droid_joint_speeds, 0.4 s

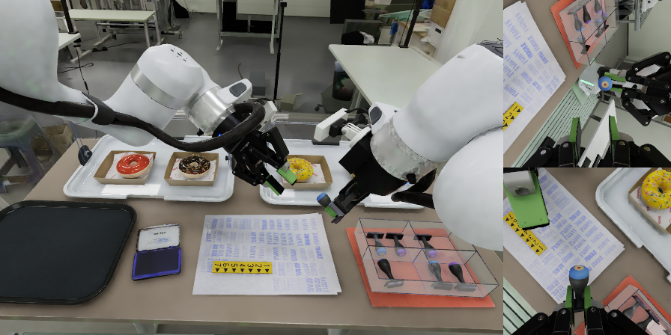R joints 45 -45 -9 -163 -4 142 -6, 313 -165 173, 25 28 -93, 74 -67 0, 14. L joints -19 4 -14 -119 -63 108 21, 346 -67 203, -47 -72 -50, -13 -51 85, 37. Camera -65 3 573, 78 -1 -63, 1 -100 3

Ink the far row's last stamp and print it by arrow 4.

[0.15, 0.07, -0.06, 0.00, 0.05, 0.17, -0.15, 1.00, 0.00, 0.00, 0.00, 0.00, 0.00, 0.00, 0.00, 0.57]
